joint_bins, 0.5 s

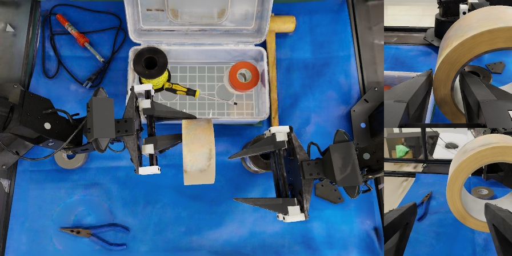R joints 28 -1 58 25 -60 -13, -122 -67 204, -10 99 1, 99 10 -1, 62. L joints -12 5 50 -23 -56 13, -34 12 198, 10 -99 -2, -99 -10 -1, 19. Camera -140 10 678, 21 0 -98, 1 -100 0

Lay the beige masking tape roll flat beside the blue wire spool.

120 143 108 120 135 129 235 128 128 128 128 128 128 0
